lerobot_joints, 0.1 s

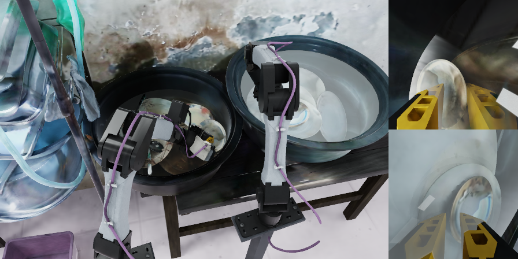R joints -16 123 103 -79 31 24, 343 -417 106, -26 -46 -85, -54 -66 53, 19. L joints -40 119 69 -7 37 105, 297 -143 36, -4 -74 -67, -42 62 -66, 31. Camera -362 129 945, 62 -21 -76, -32 -95 0
{"right_j1.pos": -16.3, "right_j2.pos": 122.9, "right_j3.pos": 103.1, "right_j4.pos": -78.7, "right_j5.pos": 31.2, "right_j6.pos": 24.2, "right_grip.pos": 20, "left_j1.pos": -39.9, "left_j2.pos": 118.6, "left_j3.pos": 69.1, "left_j4.pos": -7.0, "left_j5.pos": 36.5, "left_j6.pos": 104.9, "left_grip.pos": 33}

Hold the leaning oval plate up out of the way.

{"right_j1.pos": -16.1, "right_j2.pos": 121.6, "right_j3.pos": 102.5, "right_j4.pos": -77.9, "right_j5.pos": 30.4, "right_j6.pos": 23.7, "right_grip.pos": 20, "left_j1.pos": -39.9, "left_j2.pos": 118.6, "left_j3.pos": 69.1, "left_j4.pos": -7.0, "left_j5.pos": 36.5, "left_j6.pos": 104.9, "left_grip.pos": 34}
